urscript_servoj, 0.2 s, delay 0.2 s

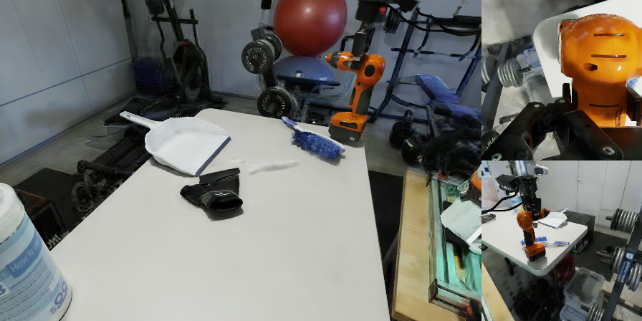R joints -32 -26 14 -134 7 109 -20, 401 -115 245, -1 1 -100, 4 100 1, 52. Camera 303 751 437, 39 -73 -55, -87 -49 4
servoj([-0.5647, -0.4526, 0.2370, -2.3363, 0.1292, 1.8942, -0.3574])
rq_move(104)

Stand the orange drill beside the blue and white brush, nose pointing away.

servoj([-0.5454, -0.4678, 0.2414, -2.3706, 0.1354, 1.9247, -0.3827])
rq_move(219)
